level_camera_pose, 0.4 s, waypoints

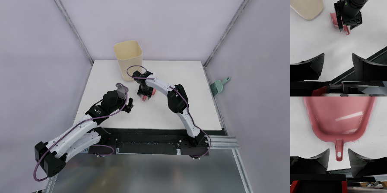R -8 793 454, 6 98 20, 96 0 -29, 62. L -131 687 348, 45 56 70, 86 -7 -51, 96. Camera 835, -1 87 50, 100 1 0
R498698364506598520596500471062 L467672337545556570586493449096

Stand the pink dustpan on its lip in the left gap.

R500689365507598520596500471063 L467671337545556569586493450096
